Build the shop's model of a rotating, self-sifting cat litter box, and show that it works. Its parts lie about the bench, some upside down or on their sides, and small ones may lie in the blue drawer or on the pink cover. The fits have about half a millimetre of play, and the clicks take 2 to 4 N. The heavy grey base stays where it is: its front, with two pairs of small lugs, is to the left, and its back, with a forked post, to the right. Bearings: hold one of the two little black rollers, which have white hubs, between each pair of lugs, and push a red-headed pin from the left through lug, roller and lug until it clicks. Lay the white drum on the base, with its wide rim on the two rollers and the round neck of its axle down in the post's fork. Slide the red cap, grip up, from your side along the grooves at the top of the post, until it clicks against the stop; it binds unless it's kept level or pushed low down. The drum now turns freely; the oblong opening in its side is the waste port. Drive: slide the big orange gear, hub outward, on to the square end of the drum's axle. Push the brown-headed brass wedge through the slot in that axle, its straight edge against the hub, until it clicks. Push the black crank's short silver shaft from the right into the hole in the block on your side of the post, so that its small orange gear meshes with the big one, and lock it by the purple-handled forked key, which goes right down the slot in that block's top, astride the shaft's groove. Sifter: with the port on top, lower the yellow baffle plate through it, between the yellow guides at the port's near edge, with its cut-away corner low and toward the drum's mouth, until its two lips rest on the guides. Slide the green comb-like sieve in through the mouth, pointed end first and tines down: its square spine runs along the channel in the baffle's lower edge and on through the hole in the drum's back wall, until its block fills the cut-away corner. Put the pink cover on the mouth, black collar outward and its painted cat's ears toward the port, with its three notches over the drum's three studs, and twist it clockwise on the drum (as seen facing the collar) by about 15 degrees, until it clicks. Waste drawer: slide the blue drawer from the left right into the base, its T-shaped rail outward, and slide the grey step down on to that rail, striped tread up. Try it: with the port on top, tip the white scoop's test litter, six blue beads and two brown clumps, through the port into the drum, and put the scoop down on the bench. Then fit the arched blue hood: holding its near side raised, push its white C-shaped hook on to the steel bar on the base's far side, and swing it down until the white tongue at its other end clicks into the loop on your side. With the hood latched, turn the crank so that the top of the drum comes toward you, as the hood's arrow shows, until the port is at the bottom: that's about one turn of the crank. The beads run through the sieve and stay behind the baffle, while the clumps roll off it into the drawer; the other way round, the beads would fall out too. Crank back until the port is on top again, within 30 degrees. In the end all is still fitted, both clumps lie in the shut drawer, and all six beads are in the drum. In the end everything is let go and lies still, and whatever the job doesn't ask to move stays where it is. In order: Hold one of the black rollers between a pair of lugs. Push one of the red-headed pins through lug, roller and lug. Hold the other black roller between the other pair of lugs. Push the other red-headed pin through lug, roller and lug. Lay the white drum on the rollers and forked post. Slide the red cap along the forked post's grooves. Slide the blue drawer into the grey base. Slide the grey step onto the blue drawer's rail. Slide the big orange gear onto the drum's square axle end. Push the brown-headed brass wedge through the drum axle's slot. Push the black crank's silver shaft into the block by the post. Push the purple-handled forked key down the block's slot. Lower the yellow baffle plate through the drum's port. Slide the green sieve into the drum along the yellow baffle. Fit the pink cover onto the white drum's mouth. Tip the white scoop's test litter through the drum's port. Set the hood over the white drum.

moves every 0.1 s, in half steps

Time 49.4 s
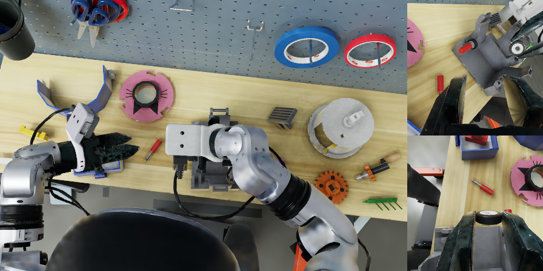C577 R493666284441580506500493600023e547631247 L471666287582549529556444439035e435636233

R579494473423492462490 L521558519486504565500
R578496469423492462490 L524576522481504582500
R571494474432494467490 L524586522479504593500
R565494477441496471490 L521590519477506597500
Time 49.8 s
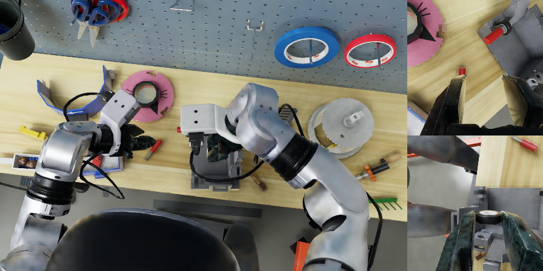C577 R506664279461586467497534594023e547620258 L477678293552583521574469441035e442636244

R546494486456498479490e489452532 L514586512478504589500
R531494491469498487490e490460526 L506576509481504582500
R515496495483500495490 L497554507488502561500
R508498501492502499490 L491536508493504544500
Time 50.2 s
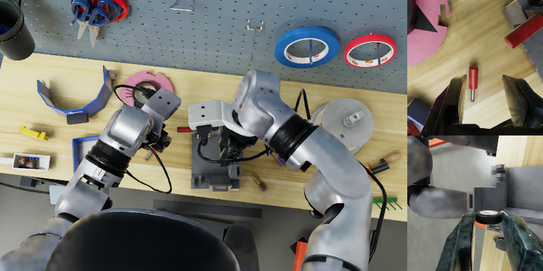C577 R511664277470582452498550586023e545614262 L479689294514599509581494441035e457634256

R503494506 L489518506498502525500
R499492508 L497504509502504512500
R499492508 L502496510505504505500
R499492508 L506494511505504503500
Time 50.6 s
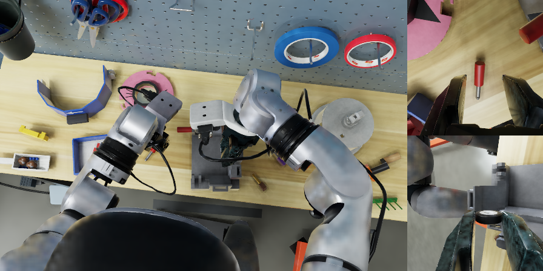C577 R511664277470582451499551586023e545614262 L478692293508599507581497442035e459634257

R499494506 L506494511505504503500
R499496504 L506494511505504503500
R499496504 L506494509
R500498502 L503496506
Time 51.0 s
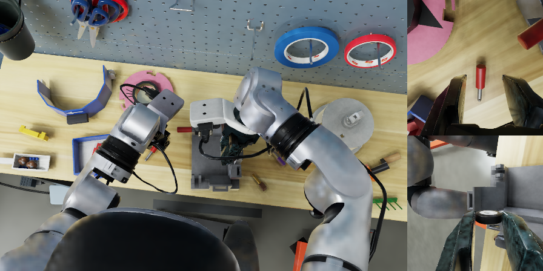C577 R511664278469582452499551586023e545614262 L478691295507599508580499440035e460633257

hold
hold
hold
L498510498
L495520497
